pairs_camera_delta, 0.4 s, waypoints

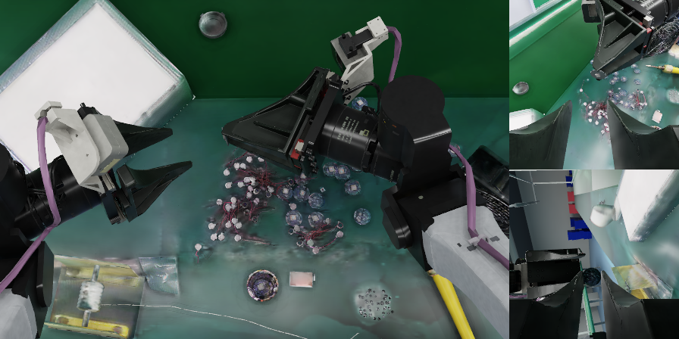R -17 -42 815, -89 -35 28, 17 31 93, 19. L -86 -21 794, 86 -45 23, 51 82 -27, 39. Camera 945, 1 -29 -96

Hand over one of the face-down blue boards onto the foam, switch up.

R: position x=-13 y=+9 z=-2 rotation rx=+0.3 ry=-11.3 rz=-3.9 grip=-13 | L: position x=+13 y=+4 z=+4 rotation rx=+2.3 ry=+5.8 rz=+5.9 grip=-1
